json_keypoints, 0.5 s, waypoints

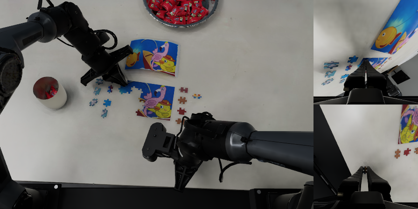R 112 -74 41, -1 -1 -100, 95 -30 -1, 12. L 330 96 17, -22 -56 -80, 36 -81 46, 0. Camera -1 -4 704, 36 1 -93, 2 -100 0
{"right": {"points": [112.8, -72.3, 161.0, 96.5, -69.2, 41.1, 126.6, -78.8, 40.9]}, "left": {"points": [355.8, 163.0, 113.0, 333.2, 88.3, 21.3, 325.9, 104.5, 12.1]}}

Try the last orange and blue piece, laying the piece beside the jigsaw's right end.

{"right": {"points": [218.6, 39.9, 167.0, 206.8, 39.5, 47.2, 226.5, 36.2, 46.9]}, "left": {"points": [354.4, 163.1, 109.5, 332.0, 90.2, 16.3, 324.9, 106.6, 7.3]}}
